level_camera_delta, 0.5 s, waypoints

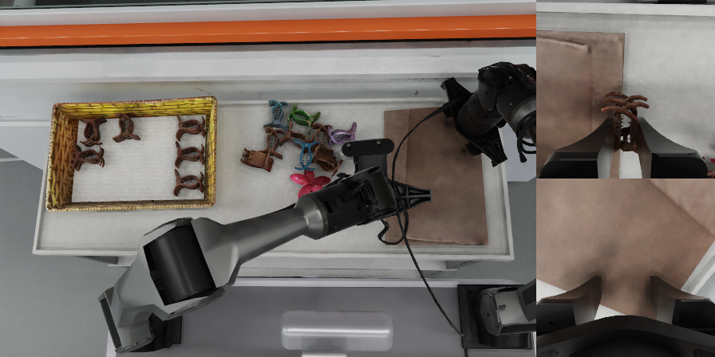R 265 906 312, -2 100 4, -46 -4 89, 51. L 112 876 188, 19 96 19, -98 19 0, 19. Camera 846, -9 96 25, 100 9 0

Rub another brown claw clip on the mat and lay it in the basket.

R502503490495498498499 L561510540508514476481
